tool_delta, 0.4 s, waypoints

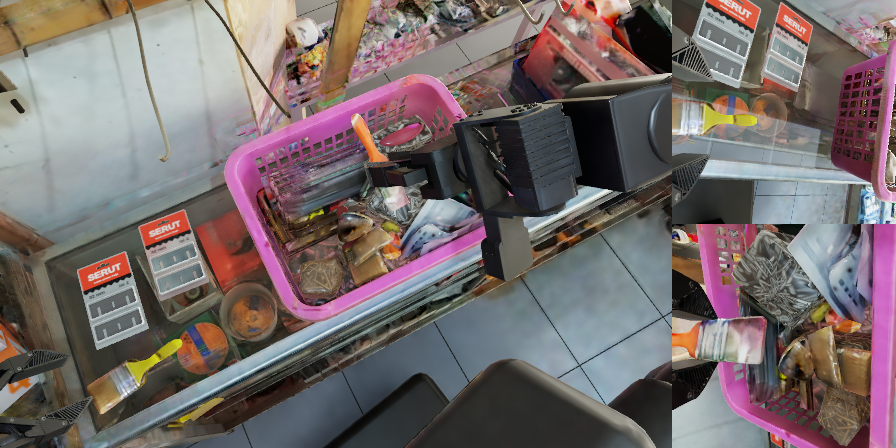R 66 581 314, -48 78 41, -82 -23 -52, 35. L -364 712 45, 51 77 39, 60 0 -80, 66. Camera 840, 0 93 37, 100 0 0

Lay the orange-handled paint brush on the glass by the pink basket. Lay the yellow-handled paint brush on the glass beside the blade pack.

R536645478486532520483 L500500500500500500501
